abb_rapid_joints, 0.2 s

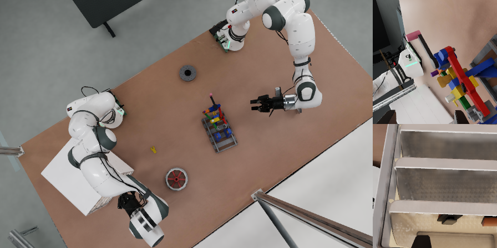R joints -15 40 18 -71 -27 50 -20, 462 -642 285, -85 -23 -48, 29 -95 -7, 0. L joints -8 28 2 -104 -55 84 -105, 478 254 236, -52 -77 -37, 54 4 -84, 56. Camera 547 -258 1466, -16 9 -98, 56 83 -1
T_ROB_R: MoveAbsJ [-15.1,40.0,17.9,-71.2,-26.6,50.0,-20.1], vmax, fine, tool0;
T_ROB_R: g_MoveTo 0.0;
T_ROB_L: MoveAbsJ [-7.8,28.0,2.3,-103.8,-55.2,84.2,-105.3], vmax, fine, tool0;
T_ROB_L: g_MoveTo 55.7;

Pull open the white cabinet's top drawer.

T_ROB_R: MoveAbsJ [-13.7,39.7,17.0,-71.4,-28.3,49.7,-19.5], vmax, fine, tool0;
T_ROB_L: g_MoveTo 55.9;
